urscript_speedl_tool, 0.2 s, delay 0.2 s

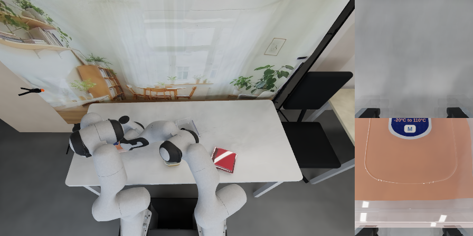R -364 1228 636, -8 100 -1, -19 0 98, 57. L -582 1225 596, 12 99 5, -18 -3 98, 59. Camera 1255, -1 82 57, 100 1 0

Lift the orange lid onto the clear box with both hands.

speedl(in_tool([-0.118, -0.016, -0.077, -0.05, 0.00, 0.23]), a=5) # right
rq_move(60) # right
speedl(in_tool([-0.132, 0.027, -0.048, 0.02, -0.03, 0.23]), a=5) # left
rq_move(61) # left
